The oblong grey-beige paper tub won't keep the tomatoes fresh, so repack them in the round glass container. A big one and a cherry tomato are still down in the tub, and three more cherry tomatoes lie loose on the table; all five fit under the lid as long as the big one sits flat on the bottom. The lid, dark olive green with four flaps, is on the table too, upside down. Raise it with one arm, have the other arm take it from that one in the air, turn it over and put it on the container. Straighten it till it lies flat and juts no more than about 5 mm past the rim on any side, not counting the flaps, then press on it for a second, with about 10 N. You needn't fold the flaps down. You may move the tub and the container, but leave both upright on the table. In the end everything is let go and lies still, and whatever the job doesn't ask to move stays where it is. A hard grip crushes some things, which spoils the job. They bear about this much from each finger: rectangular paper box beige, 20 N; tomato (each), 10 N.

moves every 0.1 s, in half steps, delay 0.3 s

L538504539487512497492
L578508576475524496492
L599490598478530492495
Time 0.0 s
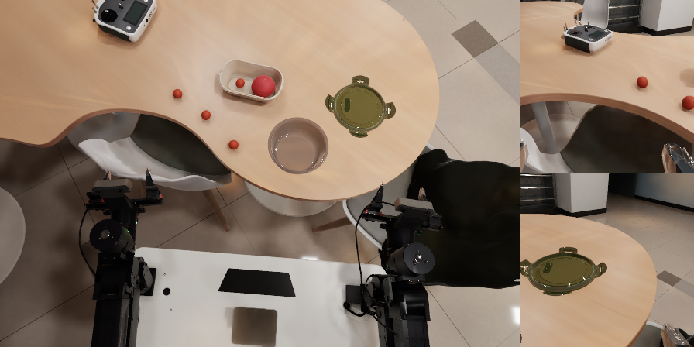C573 R585690300520512597598497480089 L424694312491516598600503509088

L596474604483526492500
L599484603479528491500
L603496599475530490500
L604498597473532491500
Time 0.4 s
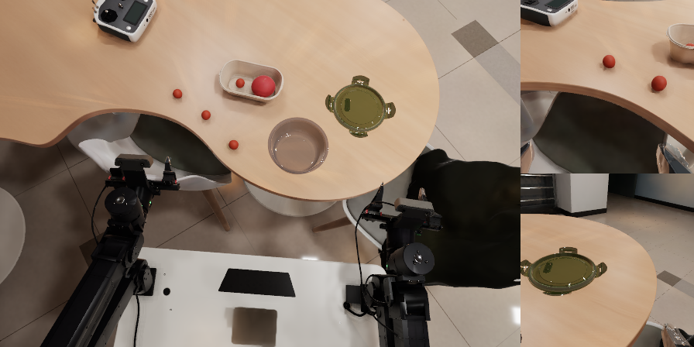C573 R585690300520512597598497480089 L438698325506536593600502493080

L605504593471532492500
L603508589468532492500
L603510586465532492500
L604510584465534492500
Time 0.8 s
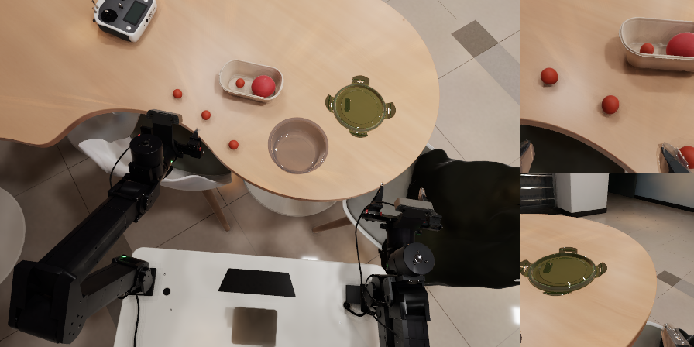C573 R585690300520512597598497480089 L456697345524550583597495475080

L604510581464534494500
L604510579464534494500
L602510577465534495500
L586510559470530496500
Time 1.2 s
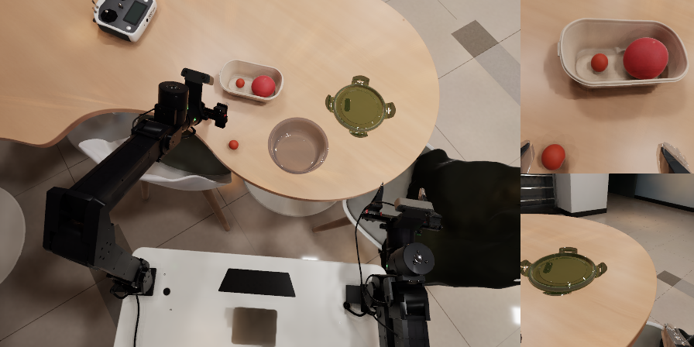C573 R585690300520512597598497480089 L475698364541564565590484459080

L570510541473526496500
L539504516481516498500
L515504494490508500500
L504498488
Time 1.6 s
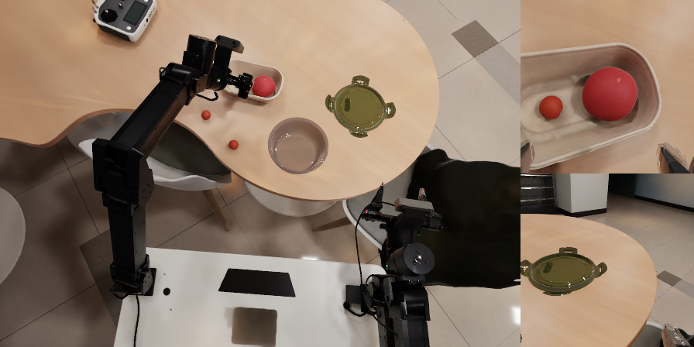C573 R585690300520512597598497480089 L492699381553573544581472448080

L507492495
L507492495
L507492495
L505494497
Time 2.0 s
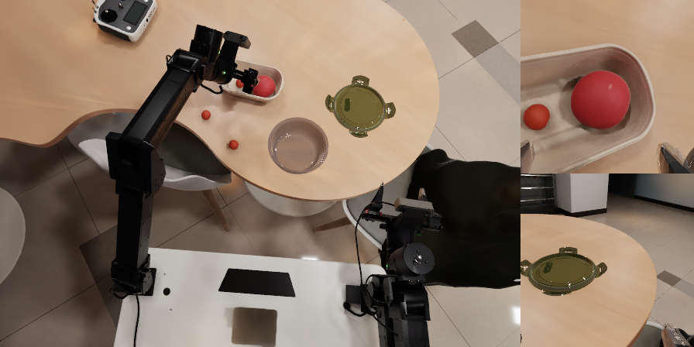C573 R585690300520512597598497480089 L495701382554575537579469447080

L504494498
L501496498
hold
hold
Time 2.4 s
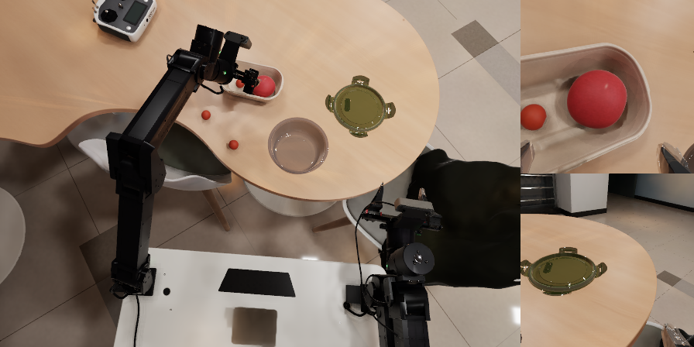C573 R585690300520512597598497480089 L496700381555575536578469446080

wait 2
L515526507
L528554513
L539576519
L535584520
L533568526
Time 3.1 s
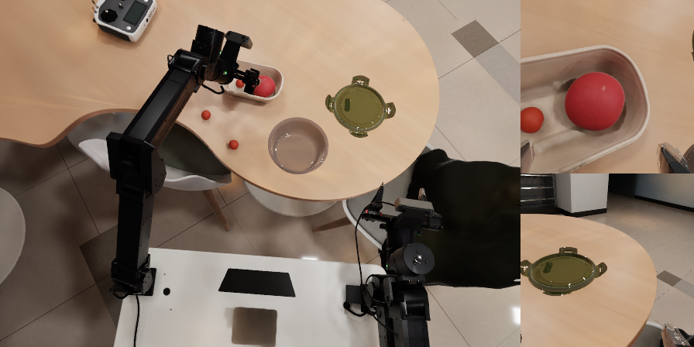C573 R585690300520512597598497480089 L497701382556574536577469445080

L532554531
L527542527
L522540520
L510526513
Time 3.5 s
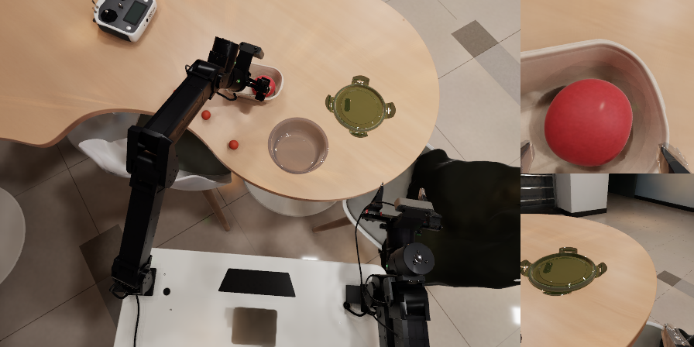C573 R585690300520512597598497480089 L505715385556575535577468445080

L504516508
L499508504500498500495
L497508503500498500495
L499508502500498500495
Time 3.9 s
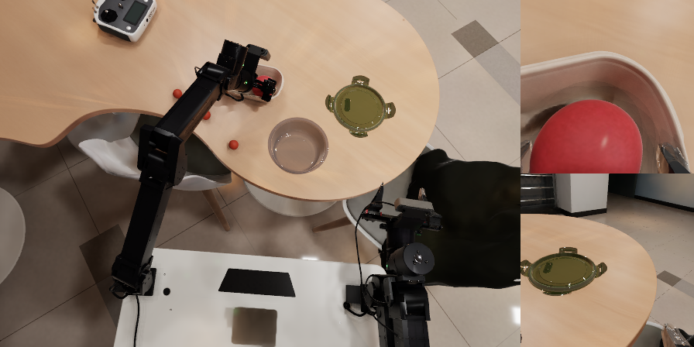C573 R585690300520512597598497480089 L508720388556575536577469444080

L499506502498498499495
L500506500498500499495
L500504500500500500495
L500504500500500500495
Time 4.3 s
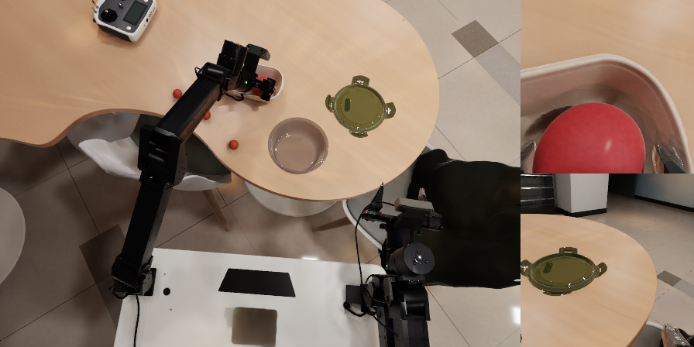C573 R585690300520512597598497480089 L508720388556574536577469445074

L501504498498500499495
L501502498498500499495
L501502498500500500495
hold
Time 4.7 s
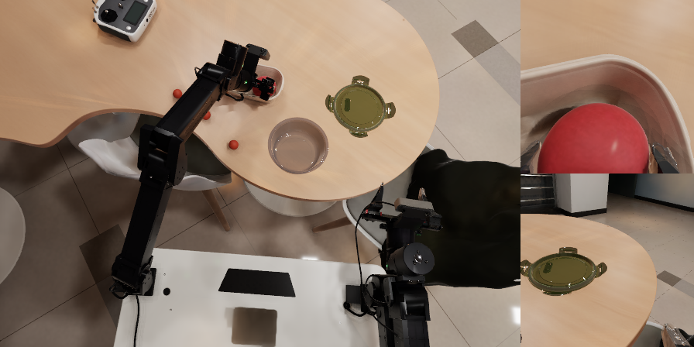C573 R585690300520512597598497480089 L508720388556574537577469445067

hold
hold
hold
hold
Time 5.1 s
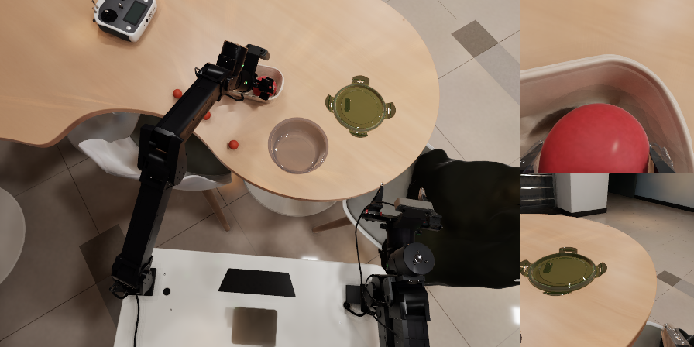C573 R585690300520512597598497480089 L508721388556574537578468445064

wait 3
L469462480
L439424461
L429394448502508501500
L430376453510514500500
L479406434517542501500
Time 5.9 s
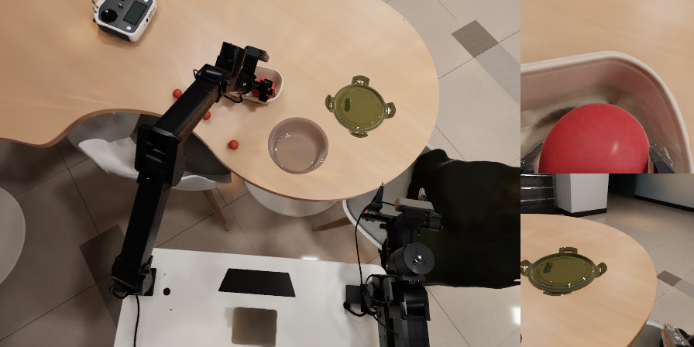C573 R585690300520512597598497480089 L506719384556576534578468446064

L524446414519566505500
L561478403521582506500
L570486404521584506500
L567484410525584504500
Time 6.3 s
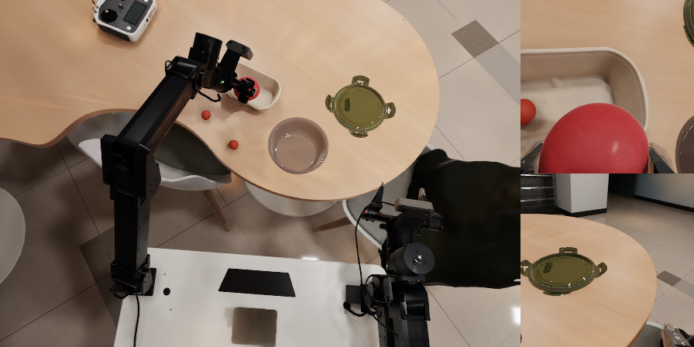C573 R585690300520512597598497480089 L496702373559576529569472434064

L565484416525584504500
L564494415522582505500
L563498412519582505500
L553494425516570503500
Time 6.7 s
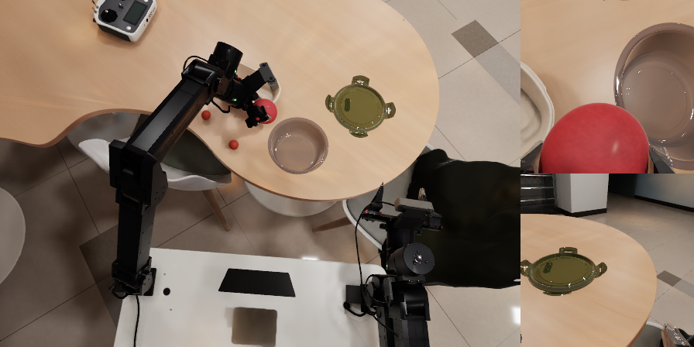C573 R585690300520512597598497480089 L509700354563577505528483405064

L542494439513558500500
L519494467508532499500
L503494490504512498500
L497494503
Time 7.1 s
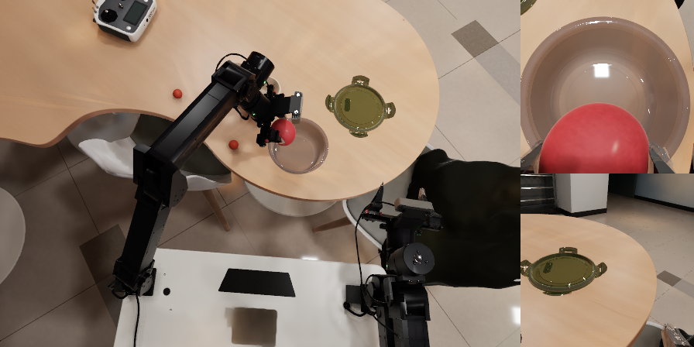C573 R585690300520512597598497480089 L520701339557581484481494402064

L498492506
L499490507
L499490507
L499492504
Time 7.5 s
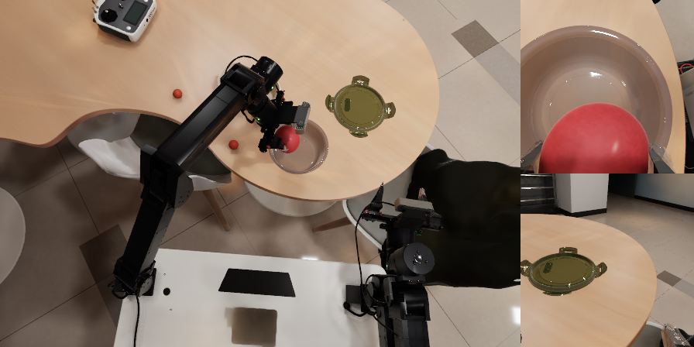C573 R585690300520512597598497480089 L522701335555581480472495404064

L500494503
L502494501
L502494501
hold
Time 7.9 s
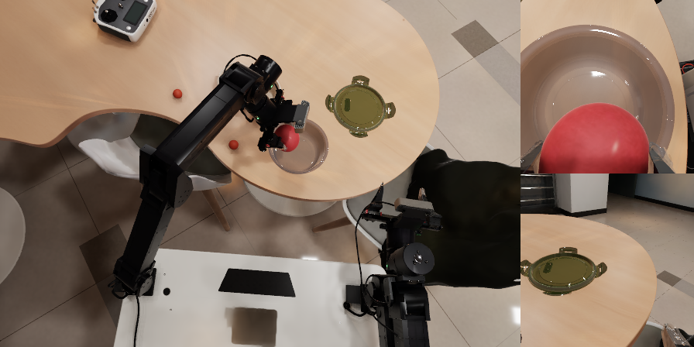C573 R585690300520512597598497480089 L521701336555581480472496404064

hold
hold
hold
L513528490492502507500
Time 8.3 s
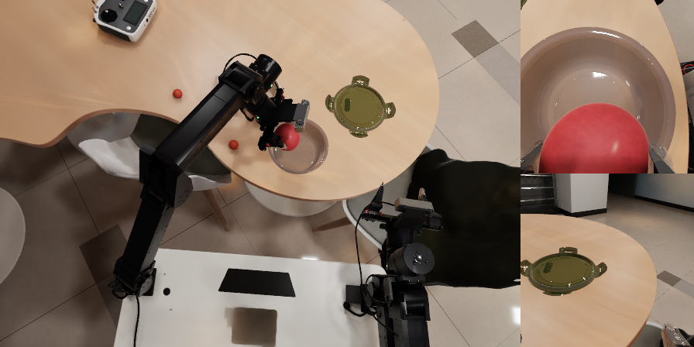C573 R585690300520512597598497480089 L522700336556581481472497404064

L524556483486502514500
L530576475485500516500
L528580471485500516500
L528566481492498509500
L526564487498498506500
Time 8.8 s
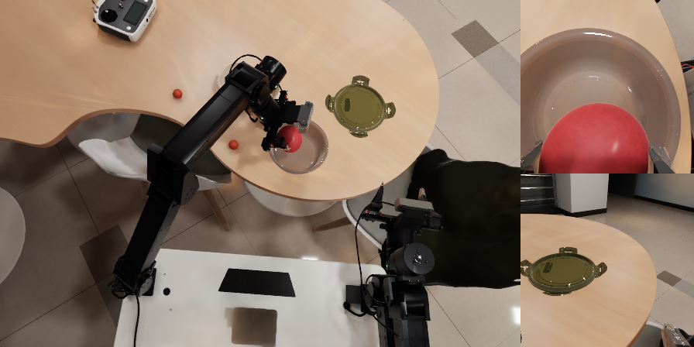C573 R585690300520512597598497480089 L524705335553581477471492405064

L524554489
L520548491
L511534496
L502522501
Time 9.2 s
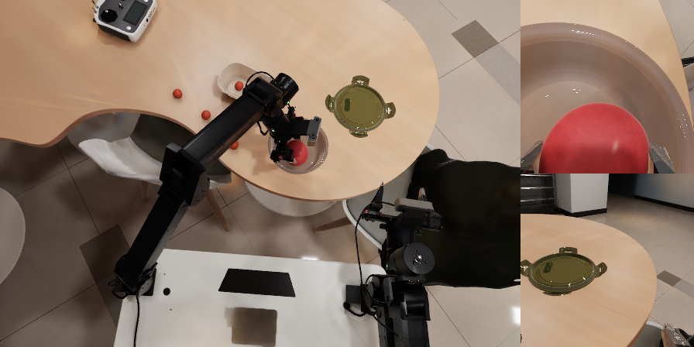C573 R585690300520512597598497480089 L530716331550582472471485406064

L497514503
L497514503501498506500
L496514502501498506513
L496514502501498506513
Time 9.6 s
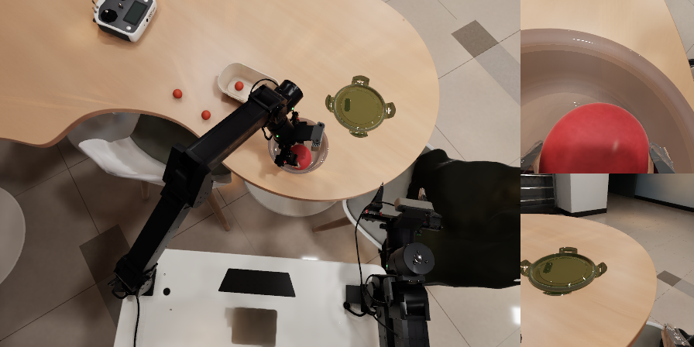C573 R585690300520512597598497480089 L532719329550582472471485406064

L496514502501498506508
L496510499
L496508499
L498506499
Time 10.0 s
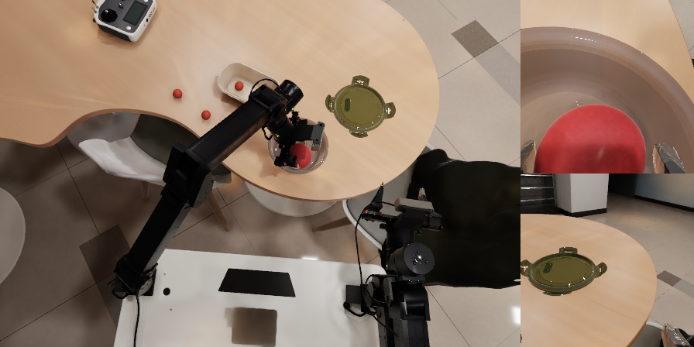C573 R585690300520512597598497480089 L532719330550582473471486405076

L498504499
hold
hold
hold
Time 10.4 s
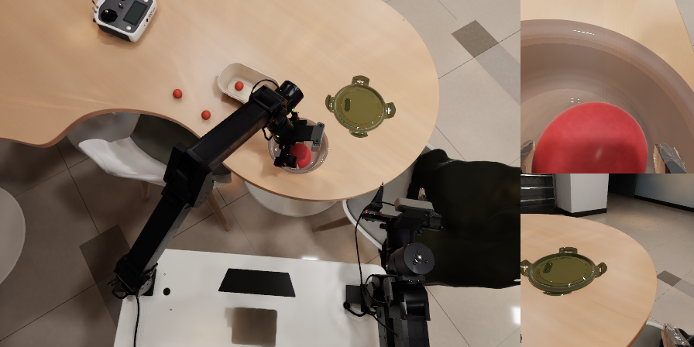C573 R585690300520512597598497480089 L532720330549583473472485405076

L477456512507500495500
L453412526512500489500
L432390553516482490500
L424394575519464489500
L430442580517442498462
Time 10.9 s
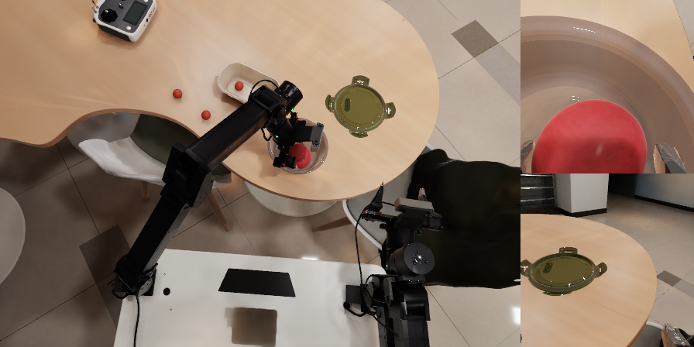C573 R585690300520512597598497480089 L530718330549583473472486405076

L438476586515428504462
L447492588513420506476
L447494591513418506495
L443490593513416506500
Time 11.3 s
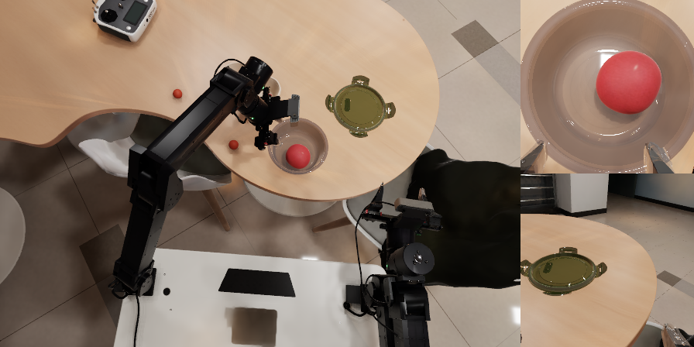C573 R585690300520512597598497480089 L516704342554584495497495400054

L440490593513416506500
L440490590513416506500
L438490589515416507500
L441494586515418507500
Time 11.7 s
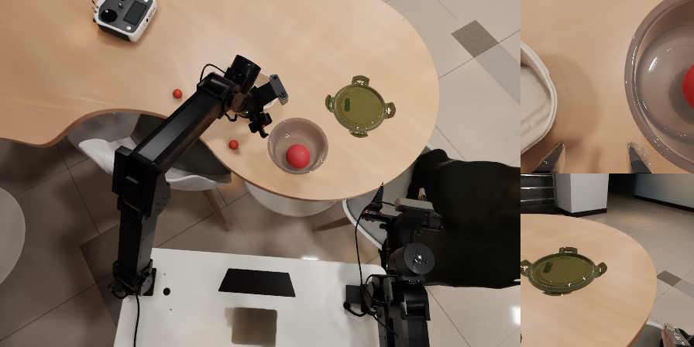C573 R585690300520512597598497480089 L506705356542587524545503411039

L441498583513422506500
L446496570512434504500
L452494556509442505500
L471494533506466502500
